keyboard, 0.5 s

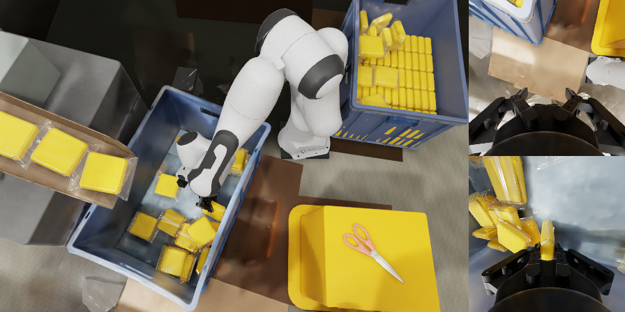R -83 1074 179, 18 86 -47, 41 37 83, 26. L -74 842 -290, 0 100 0, 100 0 -1, 85. Camera 1152, 0 94 33, 100 0 0

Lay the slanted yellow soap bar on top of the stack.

R> a1 r24 w8 i1 l1 x26
